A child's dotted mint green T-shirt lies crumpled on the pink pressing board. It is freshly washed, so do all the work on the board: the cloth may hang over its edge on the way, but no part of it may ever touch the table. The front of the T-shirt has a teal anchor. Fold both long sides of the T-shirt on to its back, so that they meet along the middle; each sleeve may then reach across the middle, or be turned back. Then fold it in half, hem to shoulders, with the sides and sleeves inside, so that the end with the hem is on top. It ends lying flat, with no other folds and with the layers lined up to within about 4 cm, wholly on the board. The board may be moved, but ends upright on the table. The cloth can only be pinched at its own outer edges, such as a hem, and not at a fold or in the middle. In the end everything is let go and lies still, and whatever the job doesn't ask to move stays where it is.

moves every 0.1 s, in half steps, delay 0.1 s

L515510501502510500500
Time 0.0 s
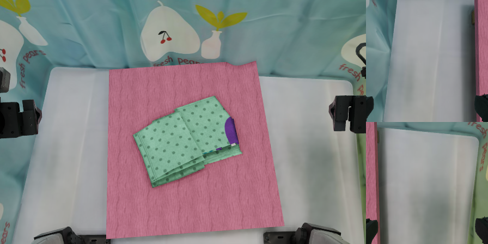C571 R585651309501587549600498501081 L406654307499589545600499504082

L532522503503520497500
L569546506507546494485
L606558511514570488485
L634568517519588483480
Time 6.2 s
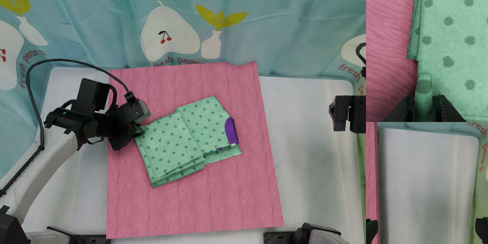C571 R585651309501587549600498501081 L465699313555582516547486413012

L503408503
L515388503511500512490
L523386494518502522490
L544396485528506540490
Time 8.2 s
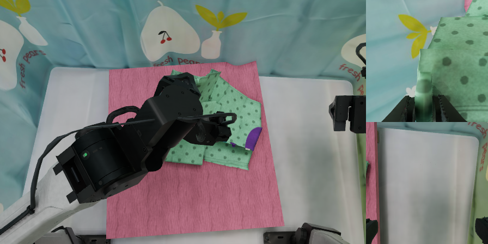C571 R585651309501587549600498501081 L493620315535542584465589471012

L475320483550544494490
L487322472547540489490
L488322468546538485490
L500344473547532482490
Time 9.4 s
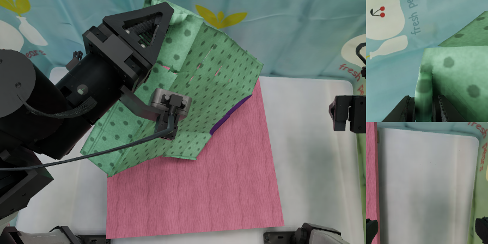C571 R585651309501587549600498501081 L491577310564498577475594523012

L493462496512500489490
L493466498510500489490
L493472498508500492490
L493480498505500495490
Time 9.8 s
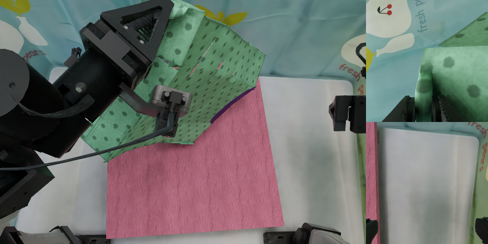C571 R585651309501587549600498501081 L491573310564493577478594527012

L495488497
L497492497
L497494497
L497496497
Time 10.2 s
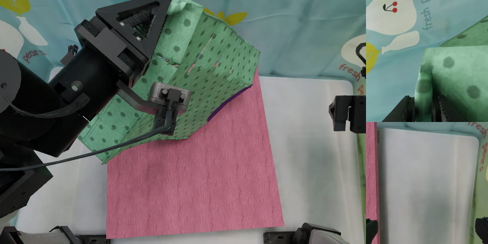C571 R585651309501587549600498501081 L490571310564491576480594528012

hold
L502508501
L502508501
L502506501
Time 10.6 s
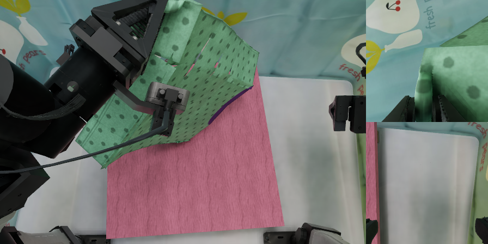C571 R585651309501587549600498501081 L490571309564490576480594529012

L502506501
L502508501
L502506501
L502506501
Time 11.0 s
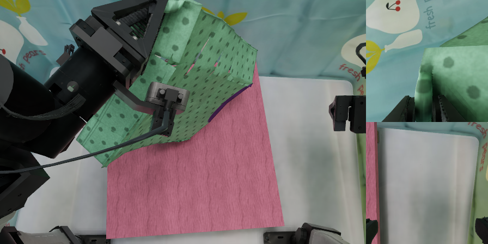C571 R585651309501587549600498501081 L490571309564490576480594528012

L502506501
L502504501
hold
hold
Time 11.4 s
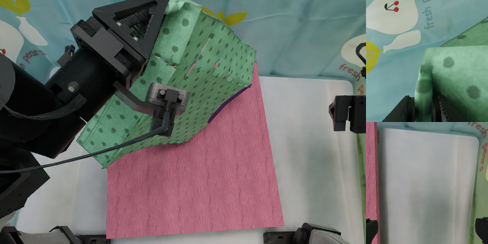C571 R585651309501587549600498501081 L490572310564492577479594528012

hold
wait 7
R490496502505492495500
R483492504509484487500
R462480511525464475491
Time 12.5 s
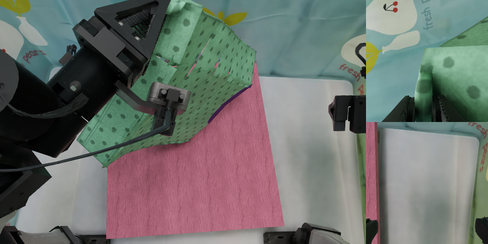C571 R584651309501587549600497504081 L490572310564492577479594528012

R446470515541446465491
R433456522558434461488
R431446531571426462493
R430440542579424470489
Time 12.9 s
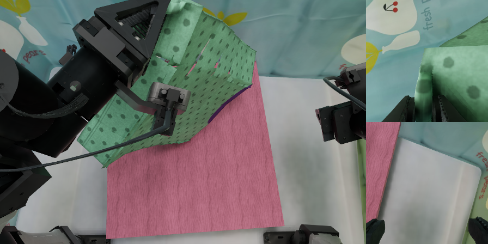C571 R573649309496575566593478531067 L490572310564492577479594528012

R421438548584422480492
R411432550587418493488
R405424550589416503492
R402416544589416518489
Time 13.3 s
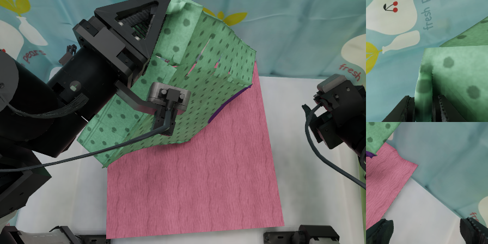C571 R563646315471549582576460551052 L490572310564492577479594528012

R400412539589416526493
R396408531583418535489
R395404524578418543492
R401404518568424549489
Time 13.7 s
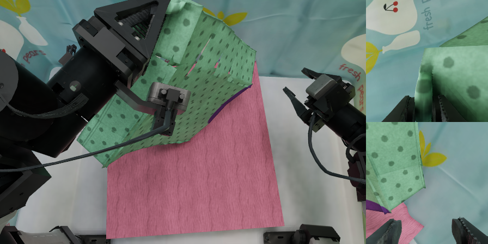C571 R550641324437514576564453561038 L490572310564492577479594528012

R407406506558428552493
R424412492548440544494
R442422483538452536500
R467440473528470524500
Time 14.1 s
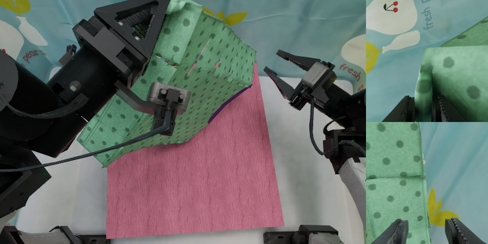C571 R538634329417485554554455571029 L490572310564492577479594528012

R485454471520484514500
R494468475512492507500
R496486484505496503500
R496496491
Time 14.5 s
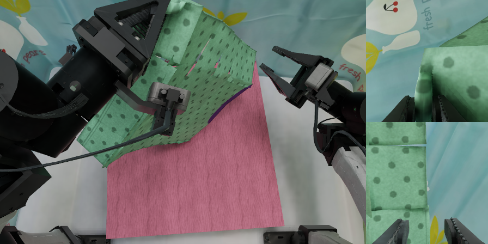C571 R536628326415476547552451570029 L490572310564492577479594528012

R496498493
R499500494
R499500496
hold
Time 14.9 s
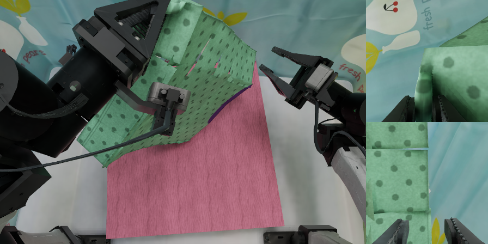C571 R536628326415476547552452570029 L490572310564492577479594528012

hold
hold
hold
hold
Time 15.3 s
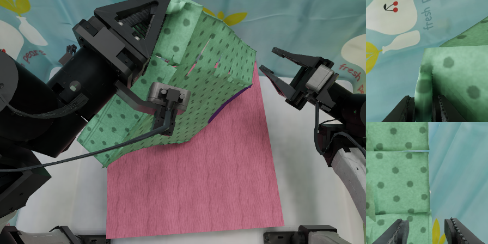C571 R535628325415476546552451570029 L490572310564492577479594528012

hold
R493498506
R484496510497500497500
R466488521496500493500
R453476534498504490500
R450468541502506489500
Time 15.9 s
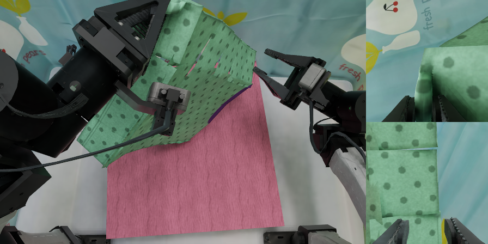C571 R530627325413479544548452573029 L490572310564492577479594528012

R454478548500508490500
R471500548496510493500
R484508543495510495500
R495506532497510497500
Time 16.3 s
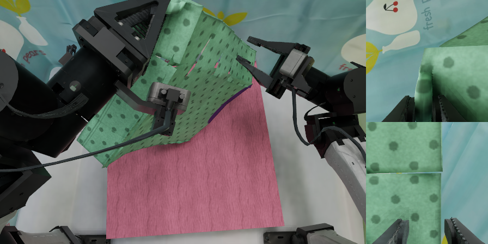C571 R523625329412482544547452574029 L490572310564492577479594528012

R502496524501508498500
R502490518506506499500
R502488516506506499500
R501488514506504499500
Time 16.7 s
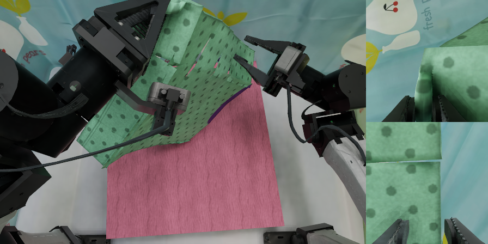C571 R523626330413484546548453574029 L490572310564492577479594528012

R501488514506504499500
R500490510506504499500
R502496508
R501500504
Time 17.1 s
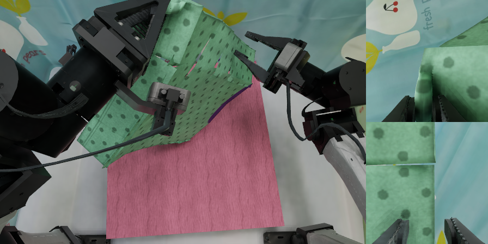C571 R523624332413483547549450572029 L490572310564492577479594528012

hold
hold
hold
hold
R500498500500498500471
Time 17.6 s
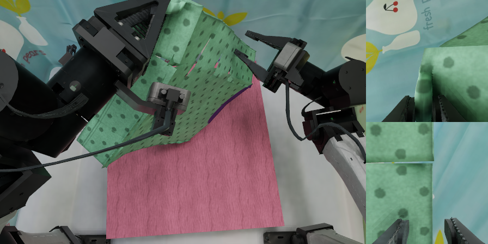C571 R523624332414483548549450571029 L490572310564492577479594528012

R500498500500498500471
R500500500498498500489
R500500498498498500489
R500502498498498500489
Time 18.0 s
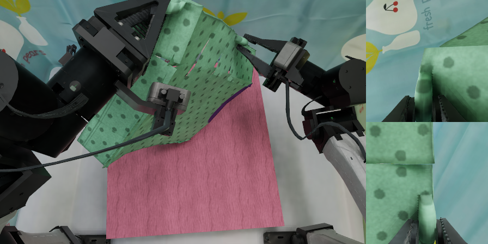C571 R523624332414483547549450571012 L490572310564492577479594528012

hold
hold
hold
hold
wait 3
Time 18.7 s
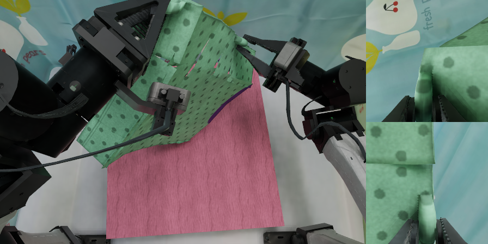C571 R523624332413483547548450572012 L490572310564492577479594528012

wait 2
R500492490505508495490 L491502496498498500490
R497482480510514491490 L482506492496494501490
R495456454523530478490 L458512479490486500490
R493430430535544467490 L433516469484480500490
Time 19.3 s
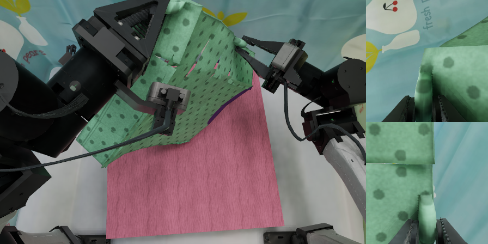C571 R521624330414486550549448570012 L489572310562492578479594526012

R494412415542556455490 L413522455477474499490
R500408416544564446490 L404528453475472500490
R507426428538572437490 L405540457474470502490
R514448441531578433490 L407546463474470504490
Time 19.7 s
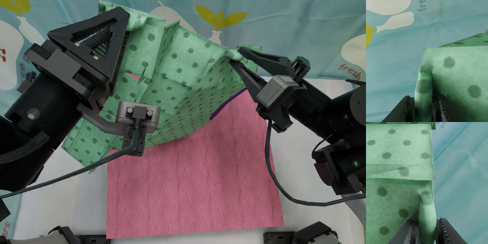C571 R516603310423485562550425543012 L476571302553496585480597516012

R521464450525582426490 L411552466472468505490
R529466450523586424490 L411552466470468505490
R540474445518582432490 L426550456472476505490
R549484441516578438490 L435548446476482504490
